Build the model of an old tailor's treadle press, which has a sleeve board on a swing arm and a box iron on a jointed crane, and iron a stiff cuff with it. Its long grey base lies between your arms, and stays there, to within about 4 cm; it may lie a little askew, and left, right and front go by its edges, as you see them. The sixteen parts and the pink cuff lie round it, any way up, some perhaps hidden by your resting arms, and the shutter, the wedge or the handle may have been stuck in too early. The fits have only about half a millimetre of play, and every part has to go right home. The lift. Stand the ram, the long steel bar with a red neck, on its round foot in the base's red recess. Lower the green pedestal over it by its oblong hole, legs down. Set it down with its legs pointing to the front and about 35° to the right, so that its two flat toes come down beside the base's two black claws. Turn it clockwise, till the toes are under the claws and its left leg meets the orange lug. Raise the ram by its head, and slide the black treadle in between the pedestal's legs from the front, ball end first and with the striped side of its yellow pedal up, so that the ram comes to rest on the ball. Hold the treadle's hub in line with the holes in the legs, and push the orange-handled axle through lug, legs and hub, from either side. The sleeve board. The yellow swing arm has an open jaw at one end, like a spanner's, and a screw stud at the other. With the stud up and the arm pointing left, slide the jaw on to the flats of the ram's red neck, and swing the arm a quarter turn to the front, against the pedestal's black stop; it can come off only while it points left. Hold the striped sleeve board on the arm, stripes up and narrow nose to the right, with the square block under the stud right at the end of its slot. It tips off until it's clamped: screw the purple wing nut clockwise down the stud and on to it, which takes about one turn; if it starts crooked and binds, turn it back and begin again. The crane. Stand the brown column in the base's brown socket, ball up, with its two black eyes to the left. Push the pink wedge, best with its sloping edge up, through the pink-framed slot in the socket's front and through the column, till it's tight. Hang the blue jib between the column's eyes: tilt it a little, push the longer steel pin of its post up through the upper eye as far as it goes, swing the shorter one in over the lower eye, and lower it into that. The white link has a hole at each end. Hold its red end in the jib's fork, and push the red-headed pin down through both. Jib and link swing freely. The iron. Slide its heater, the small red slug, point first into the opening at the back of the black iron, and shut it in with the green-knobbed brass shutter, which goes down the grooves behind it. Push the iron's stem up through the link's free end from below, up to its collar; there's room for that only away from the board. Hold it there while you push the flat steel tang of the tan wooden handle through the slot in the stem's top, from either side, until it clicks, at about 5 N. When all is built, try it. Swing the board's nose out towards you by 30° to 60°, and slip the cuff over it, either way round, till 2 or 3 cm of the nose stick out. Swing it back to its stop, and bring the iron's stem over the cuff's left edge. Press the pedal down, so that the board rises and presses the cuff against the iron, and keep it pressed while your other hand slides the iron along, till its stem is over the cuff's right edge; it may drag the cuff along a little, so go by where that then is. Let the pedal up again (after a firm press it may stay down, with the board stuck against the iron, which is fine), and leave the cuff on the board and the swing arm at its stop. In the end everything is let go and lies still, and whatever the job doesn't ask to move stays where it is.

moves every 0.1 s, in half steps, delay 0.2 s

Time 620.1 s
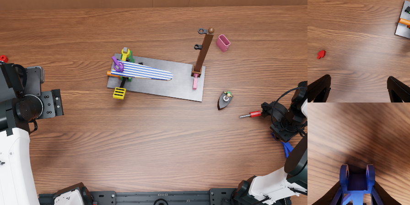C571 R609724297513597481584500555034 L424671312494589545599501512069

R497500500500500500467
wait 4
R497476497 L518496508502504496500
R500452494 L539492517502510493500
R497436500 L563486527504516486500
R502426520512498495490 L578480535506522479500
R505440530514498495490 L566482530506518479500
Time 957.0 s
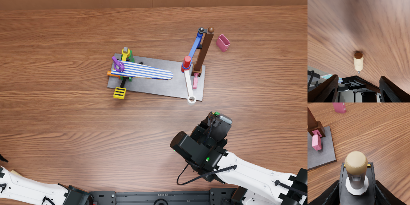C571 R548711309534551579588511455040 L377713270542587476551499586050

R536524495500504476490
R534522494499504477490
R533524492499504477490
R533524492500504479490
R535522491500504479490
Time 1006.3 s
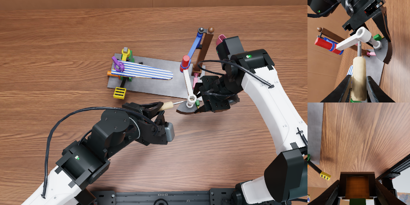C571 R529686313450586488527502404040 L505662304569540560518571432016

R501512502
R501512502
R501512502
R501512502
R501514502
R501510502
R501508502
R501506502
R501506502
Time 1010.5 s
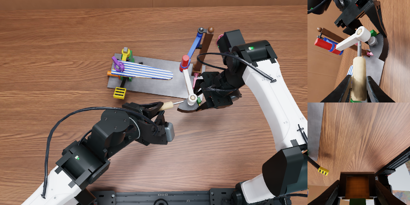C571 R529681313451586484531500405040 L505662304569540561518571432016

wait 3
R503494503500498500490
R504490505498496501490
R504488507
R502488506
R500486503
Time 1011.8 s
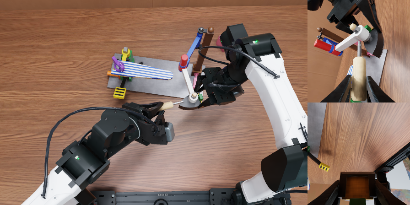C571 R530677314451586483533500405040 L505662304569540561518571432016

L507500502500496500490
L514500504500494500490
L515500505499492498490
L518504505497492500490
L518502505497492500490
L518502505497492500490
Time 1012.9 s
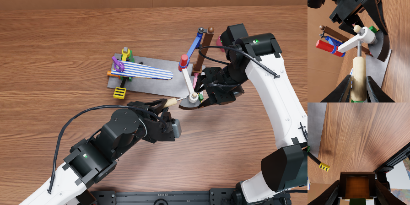C571 R530677314451585483533500405040 L507662306564540566522572434016

L509502495
L509502495
L509504495
L509504495
L509504495
L509504495
L509504495
L506504498
L504502499
hold
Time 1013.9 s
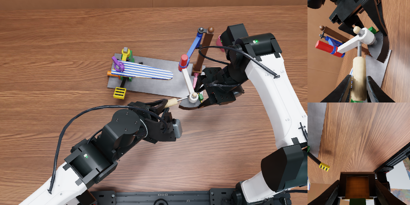C571 R530677314451585483533500405040 L508662306564540565522572434016

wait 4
L504500502
L505500503
L510498505
L511496504
L508496503
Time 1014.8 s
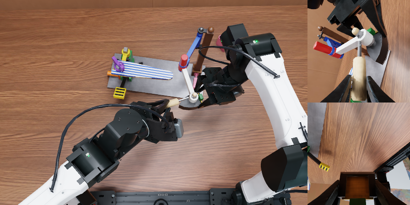C571 R530677314451585483533500405040 L509662306564541565522571433016

L503498503
hold
hold
hold
L501498502
L501500502499500498490
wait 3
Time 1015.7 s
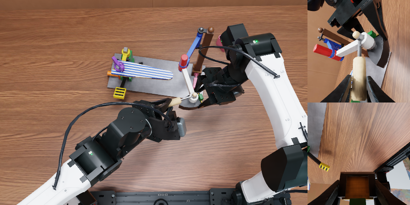C571 R530677314451585483533500405040 L510662307564541565522571433016

hold
L503500500
L505498503
L508498503
L508498503
L506500500
L506500498
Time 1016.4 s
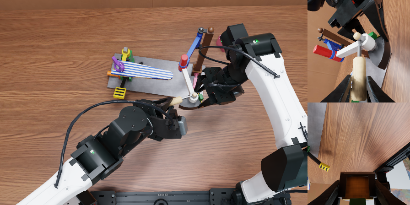C571 R530677314451585483532500405040 L511662307564541565522571433016

L506500498
L504500499
L504500499
L504500499
L504500499
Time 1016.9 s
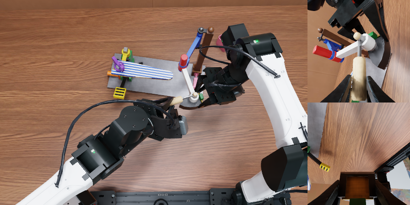C571 R530677314451585484532500405040 L511662308564541565523571433016

L504500499
L504500499
L504500499
L504500499
L503500497
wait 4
L499500498500502497490
L502500496
L503502495
L503502495
L502502496
L502502496
L503502495
L502502496
L502502496
L502502496
L502502496
L502502496
L502502496
L502502496
L502502496
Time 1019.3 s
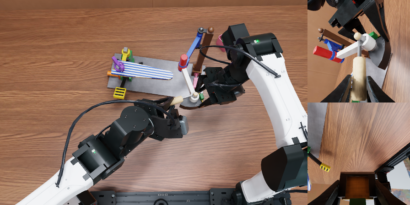C571 R530677314451585484532500405040 L511662308564541565523571433016

L502502496
L502502496
L496502495
L490500498
L490500498
L488502495
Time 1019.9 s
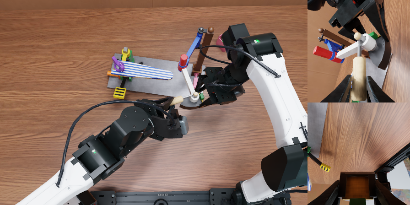C571 R530677314450585484532500405040 L511662308564540565523571434016

L486504491
L488504492
L489504496
R504502502 L487514501497500505490
R504502502 L487518503497498508490
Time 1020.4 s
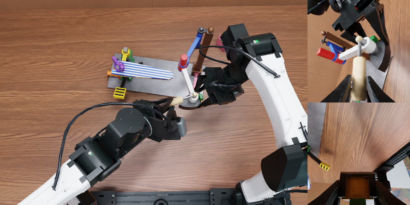C571 R530676314450585483532500405040 L511660306567537564524571434016

R504502502 L487518503497498508490
R504502502 L487518503498496507490
R504502502 L486518505498496507490
L484518506497494508490
L484518506497494508490
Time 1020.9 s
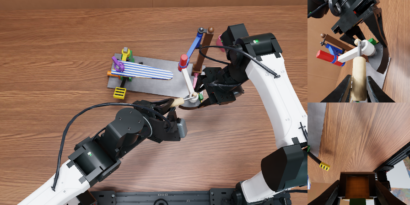C571 R530676314450585483532500405040 L512660306568537563523570433016

L484518506498494507490
L484518506498494507490
L484518506497494508490
L484518506497494508490
L483518507498494507490
L483518507498494507490
L484518506497494508490
L484518506497494508490
L484518506498494507490
L484518506498494507490
L484518506497494508490
L483518507497494508490
L483518507498494507490
L484518506498494507490
L484518506497494508490
L484518506497494508490
L488512505500496506490
L494506502500498503490
L490510504
L486516505497496505490
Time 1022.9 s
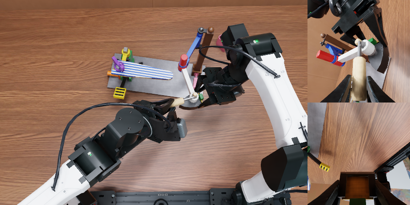C571 R530677314451585483532500405040 L512659306569537563524571433016

L481522506497494508490
L478526506496492511490
L478526506496492511490
L480524507496492511490
L478524508497492508490
L478524508497492508490
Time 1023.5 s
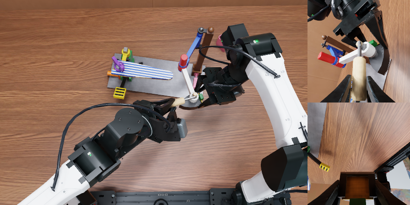C571 R530677314451585483532500405040 L512659306569536563523571433016

L480524507498492510490
L481524506497494508490
L481524506497494508490
L481524506498494510490
L481524506497494508490
L483524507497494508490
L483524507498494510490
L483522507497494508490
L483522507497494508490
L483522507498494510490
L483522507497494508490
L483522507497494508490
L483522507497494508490
L483522507498494510490
L483522507498494510490
L484522506497494508490
L484522506497494508490
L486520505497494508490
L486520505497494508490
L486520505497494508490
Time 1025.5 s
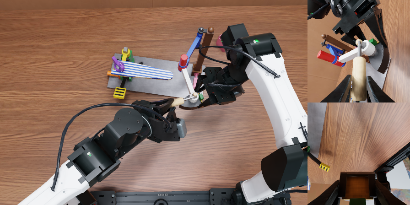C571 R530677314451585483532500405040 L512659306569537563523570433016

L486518505498494507490
L486518505498494507490
L486518505498494507490
L486518505498494507490
L486518505498494507490
L484514503498494507490
L484508503500496506490
L483506505
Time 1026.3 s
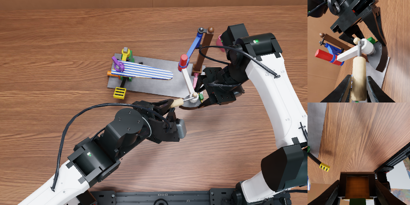C571 R530677314451585483532500405040 L511661305568539562522570432016

L481510506501496504490
L483514505501496507490
L487512503501498507490
L490508504500498506490
L493506504
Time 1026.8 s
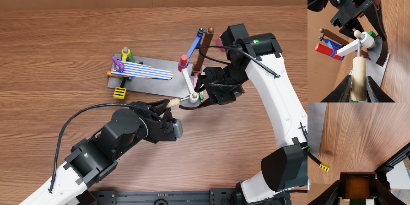C571 R530677314451585483532500405040 L509661306567539564523570433016

L494506502
L496504501
L496504501
L496504501
L496504501
L494504502
L497502503
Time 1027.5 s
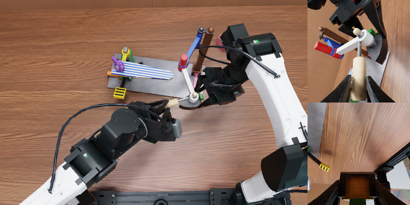C571 R530677314451585483532500405040 L508662306566540564523570432016

hold
L497502503
hold
hold
hold
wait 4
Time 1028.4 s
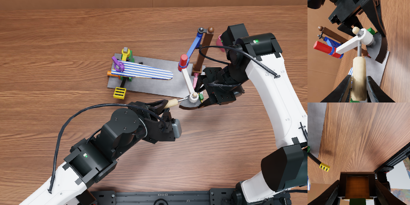C571 R530677314451585483532500405040 L508662306566540564522570432016

hold
L504502502
L510502502
L514500504
L518500508
L518496505
L515488502
L514484501
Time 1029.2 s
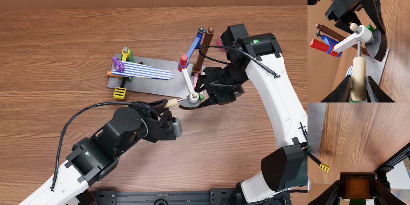C571 R530677314451585483532500405040 L508665307564543564521570432016

L513482499
L513482499
L513482499
L513482499
L513482499
L513482499
L513484499
L508484501
L507486502
L504488502
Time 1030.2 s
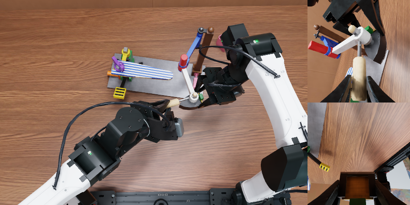C571 R530677314451585483532500405040 L509664307565542564521570432016

L504488502
L504488502
L504488502
L504488502
L504488502
L503490500
L503494500
L503496500
L503496500
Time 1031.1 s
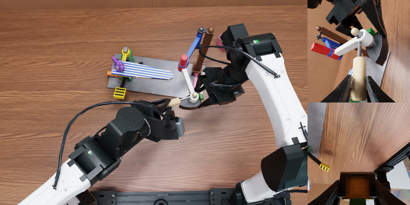C571 R530677314451585483532500405040 L510663307565541564522571433016

L502496499
L503496500
L503496500
L503496500
L506494500
L506494500
L504494499
L503496500
L503496500
L503496500
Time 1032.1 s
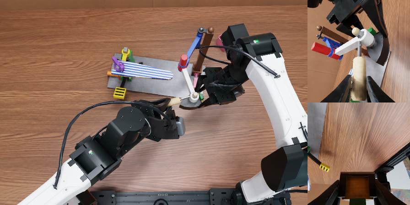C571 R530677314451585483532500405040 L510663307564541565522571433016

L503496500
L503496500
L503496500
L502496499
L502496499
L502496499
L502496499
L502496499
L502496499
L502496499
L502496499
L502496499
L502496499
L502496499
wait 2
L499508498
L497514497
L497514497
L497512497
L500510497500502503490
L499510498
L499510498
L499512498
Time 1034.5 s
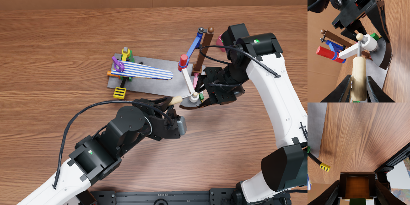C571 R530677314451585483532500405040 L511660307566539564523571433016

L497512500
L497512500
L497512500
L497512500
L497512500
L497512500
L496512498
L497512500
L497512500
L497512500
L497510500
L497510500
L497510500
L497510500
L497510500
L497510500
L497510500
L497510500
L497510500
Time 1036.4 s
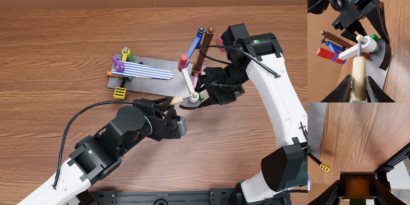C571 R530677314451585483532500405040 L511660307566539564523571434016

L497510500
L497510500
L497510500
L496514498
L496516498
L496514498
L497508500
L497504500
L497504500
L497504500
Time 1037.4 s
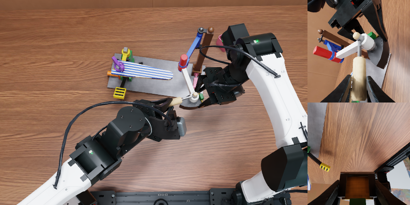C571 R530677314451585483532500405040 L511662307566540564522571433016

L497504500
L497504500
hold
hold
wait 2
L498498501498498501490
